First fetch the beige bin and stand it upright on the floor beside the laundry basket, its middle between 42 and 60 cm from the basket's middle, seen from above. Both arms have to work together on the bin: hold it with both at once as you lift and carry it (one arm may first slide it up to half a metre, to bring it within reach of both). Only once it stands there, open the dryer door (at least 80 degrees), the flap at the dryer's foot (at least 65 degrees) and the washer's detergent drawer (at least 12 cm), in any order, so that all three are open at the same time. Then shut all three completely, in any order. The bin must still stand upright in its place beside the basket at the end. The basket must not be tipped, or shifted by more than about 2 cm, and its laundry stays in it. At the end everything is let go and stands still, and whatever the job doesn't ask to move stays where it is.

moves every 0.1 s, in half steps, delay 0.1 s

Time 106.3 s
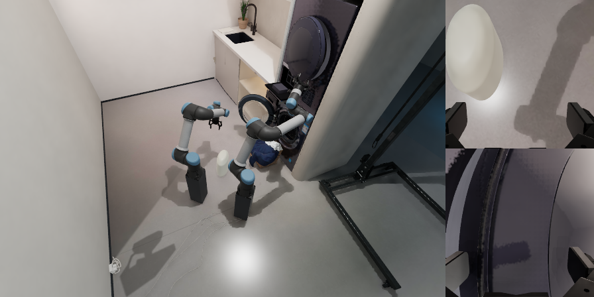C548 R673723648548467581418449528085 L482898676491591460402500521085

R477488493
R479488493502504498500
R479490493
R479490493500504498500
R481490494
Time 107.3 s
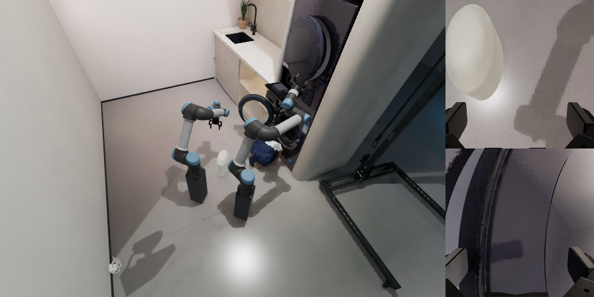C548 R669724646551467579419450531085 L482898676491591460402500521085

R491494491
R493496491
R495494491
R497496490502500498500
R497494490
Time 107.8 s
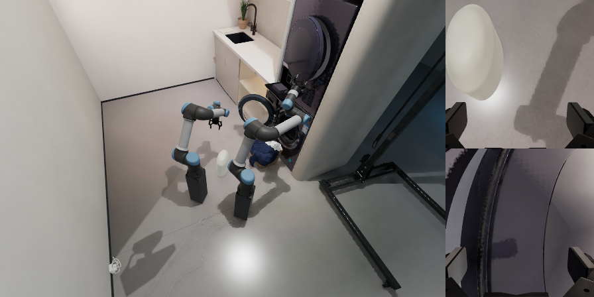C548 R668724646551467579419450531085 L482898676491591460402500521085

R497496490502498498500
R497498492
R497498492501496496500
R497498492
R499498492
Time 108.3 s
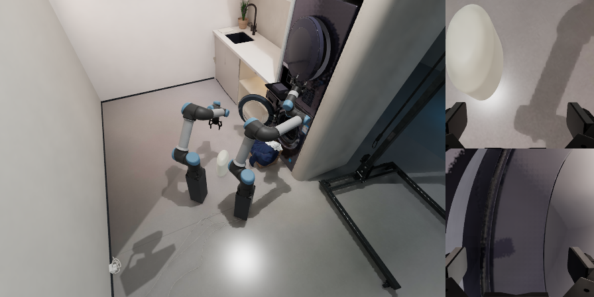C548 R668725645549465580418451529085 L482898676491591460402500521085

R500498496
R498496496
R498496496
R498496496
R498496498
R498496498
R498496498
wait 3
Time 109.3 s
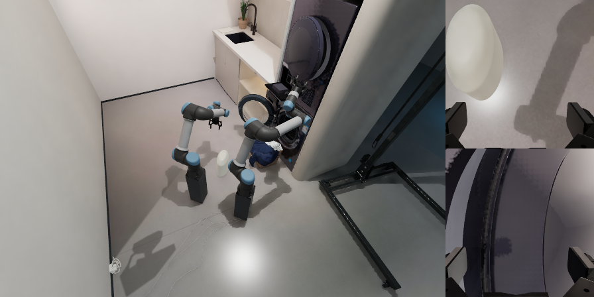C548 R668725644548465580417452529085 L482898676491591460402500521085

hold
R510502499503490492500
R520506500506480481500
R520508500504482483500
R522510501504482483500
R526512501504480481500
R526512501504482485500
